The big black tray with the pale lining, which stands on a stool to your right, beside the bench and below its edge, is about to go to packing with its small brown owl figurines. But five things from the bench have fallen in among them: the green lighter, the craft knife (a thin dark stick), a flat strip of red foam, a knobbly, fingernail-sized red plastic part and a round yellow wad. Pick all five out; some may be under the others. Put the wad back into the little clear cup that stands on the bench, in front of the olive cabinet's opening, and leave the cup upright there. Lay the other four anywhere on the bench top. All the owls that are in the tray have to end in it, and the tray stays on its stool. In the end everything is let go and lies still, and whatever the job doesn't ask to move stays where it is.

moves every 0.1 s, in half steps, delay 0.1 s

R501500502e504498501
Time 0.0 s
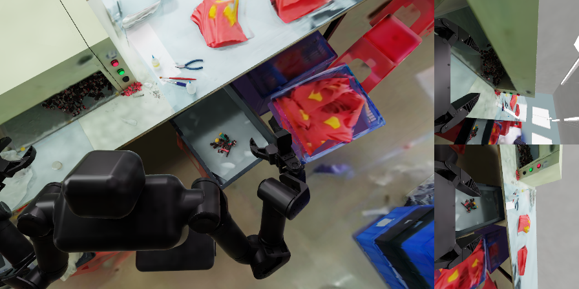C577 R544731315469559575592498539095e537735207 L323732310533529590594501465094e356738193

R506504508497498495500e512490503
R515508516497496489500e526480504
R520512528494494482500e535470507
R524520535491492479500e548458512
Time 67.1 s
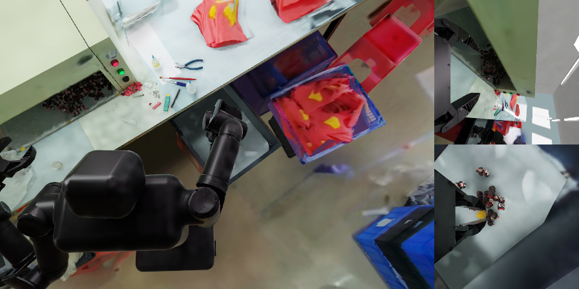C577 R502854337500600500401500511028e515713313 L323732310533529590594501465094e356738193

hold
Re509504496
Re509504496
hold
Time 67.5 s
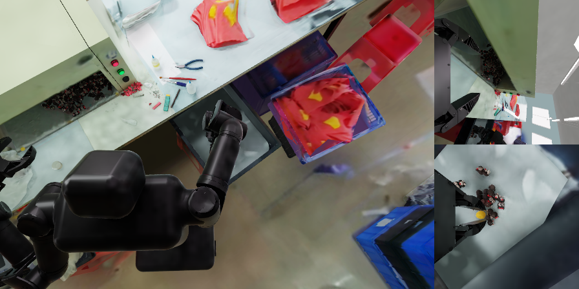C577 R502854337500600500401500510028e515713313 L323732310533529590594501465094e356738193

R502500500500500500479
R502500500500500500479
R500500500500500500484
R500500500500500500493
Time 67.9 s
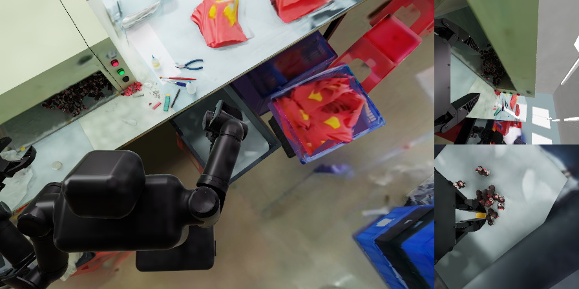C577 R502854338500600500401500510014e515713313 L323732310533529590594501465094e356738193

R502500500500500500493
R502500499500500500494
hold
hold
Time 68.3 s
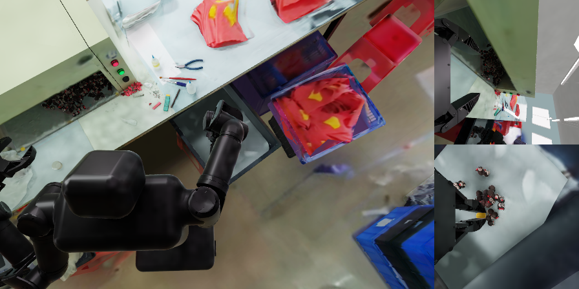C577 R502854338500600500401500510014e516713313 L323732310533529590594501465094e356738193

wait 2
R498492500
R500482502
R499462504
R501446504
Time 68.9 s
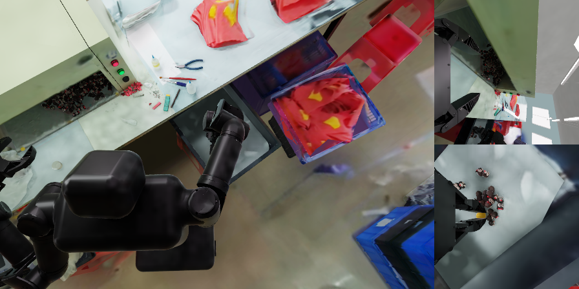C577 R502851337500600500401500510014e518709313 L323732310533529590594501465094e356738193

R499434504
R500432502
R499458504
R501486502
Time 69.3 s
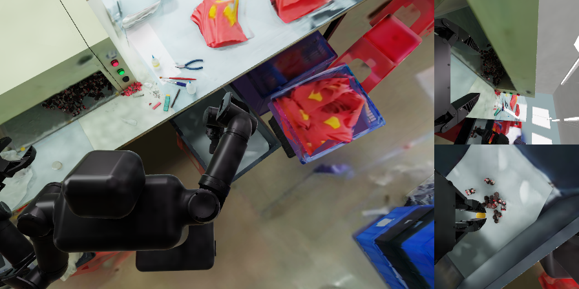C577 R502840337500600500401500510014e522700314 L323732310533529590594501465094e356738193

hold
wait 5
R492462498
R484424498
R471398501
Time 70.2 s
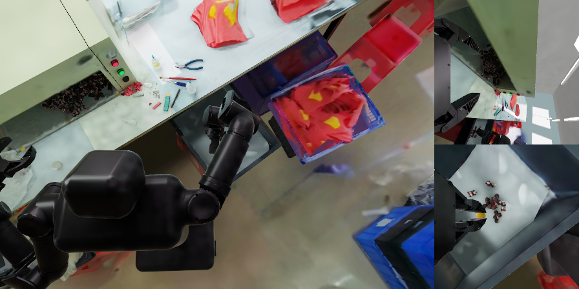C577 R502835336500600499401501510014e524695314 L323732310533529590594501465094e356738193

R462392497
R447394491
R437398488
R423408485
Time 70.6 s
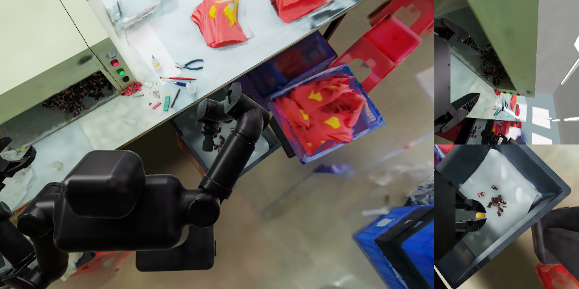C577 R494814335501600499401501511014e528679313 L323732310533529590594501465094e356738193

R418416483
R409424483
R403428484
R401430494
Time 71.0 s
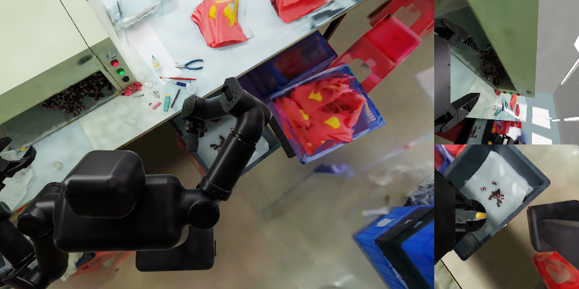C577 R478798331500600499401501511014e525669312 L323732310533529590594501465094e356738193

R402430502e448460510
R403430517e444464511
R405432524
R404434536
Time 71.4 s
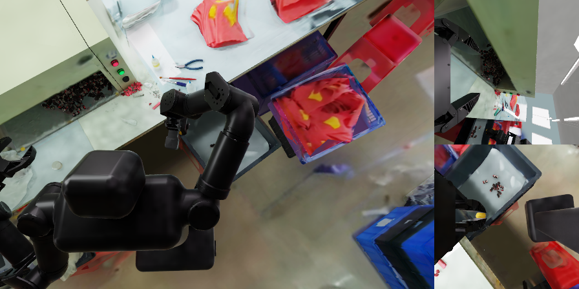C577 R459785331500600499401501511014e516662314 L323732310533529590594501465094e356738193

R405436542
R405436548
R407436549
R415442543e460518513
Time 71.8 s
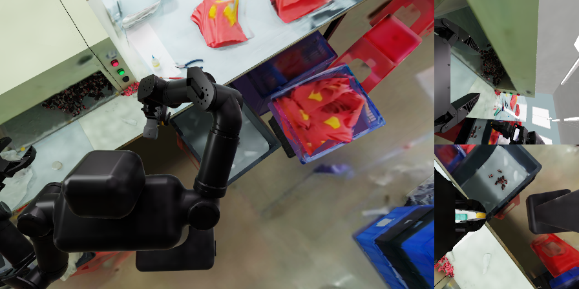C577 R439770340501600500401501511014e504660316 L323732310533529590594501465094e356738193

R425450537e468526513
R445480523
R464504514
R478518507
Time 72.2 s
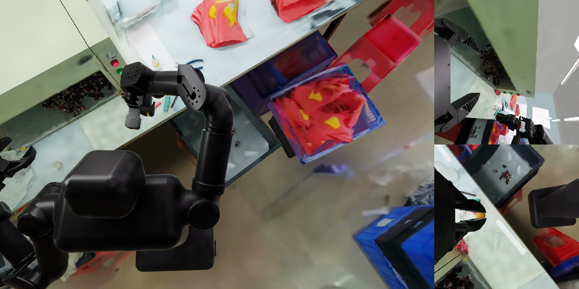C577 R428765346500600501401500511014e498663318 L323732310533529590594501465094e356738193

R480518507e493542513
R480518507e499548512
R478520505
R482522508
